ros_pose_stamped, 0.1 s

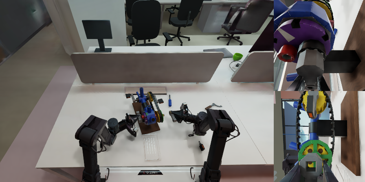R 370 -170 120, 28 96 4, 2 4 -100, 32. L 347 54 126, 53 -84 -4, -5 2 -100, 17. Camera -120 72 890, 67 0 -74, -1 -100 0
right_pose: {position: {x: 0.3701, y: -0.1700, z: 0.1202}, orientation: {x: -0.685, y: 0.095, z: -0.107, w: 0.714}}
right_gripper: {position: 0.0316}
left_pose: {position: {x: 0.3474, y: 0.0537, z: 0.1262}, orientation: {x: -0.212, y: 0.689, z: -0.668, w: 0.182}}
left_gripper: {position: 0.0171}

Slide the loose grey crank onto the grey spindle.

right_pose: {position: {x: 0.3641, y: -0.1587, z: 0.1189}, orientation: {x: -0.686, y: 0.084, z: -0.099, w: 0.716}}
right_gripper: {position: 0.0000}
left_pose: {position: {x: 0.3451, y: 0.0512, z: 0.1272}, orientation: {x: -0.201, y: 0.689, z: -0.673, w: 0.180}}
left_gripper: {position: 0.0000}
